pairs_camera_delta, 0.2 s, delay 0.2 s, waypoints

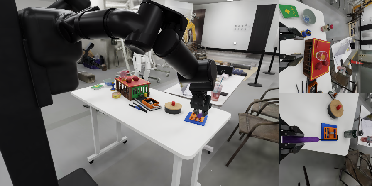R 302 98 835, 29 60 75, 87 16 -46, 20. L -310 -206 1343, 68 37 64, 56 30 -77, 41. Camera 542, 0 -93 -36

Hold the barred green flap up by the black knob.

R: position x=-57 y=+15 z=+7 rotation rx=+1.5 ry=+0.0 rz=-0.3 grip=-20 | L: position x=+0 y=+0 z=+0 grip=+1
